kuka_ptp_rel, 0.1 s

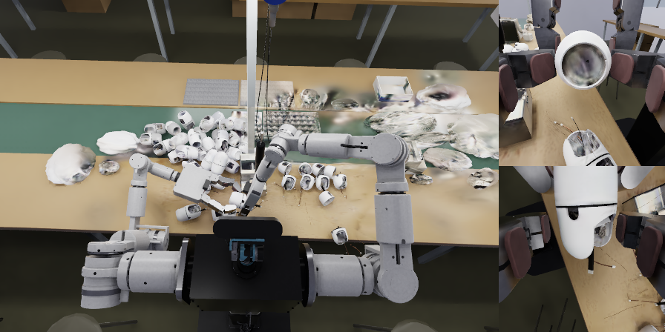R joints 25 92 143 80 -51 50 -11, 368 4 176, 5 20 -98, 95 -32 -2, 101. L joints -110 -90 92 -93 -85 107 66, 384 40 184, -26 -94 -20, -96 27 1, 48. Camera -190 8 1415, 52 -1 -85, 2 -100 2

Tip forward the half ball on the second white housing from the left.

R: PTP_REL {A1 -1.53, A2 -5.02, A3 1.76, A4 0.86, A5 1.58, A6 1.49, A7 -3.86}
L: PTP_REL {A1 -0.04, A2 -0.17, A3 0.23, A4 0.08, A5 0.01, A6 -0.01, A7 -2.55}
L: GRIP(31.2)
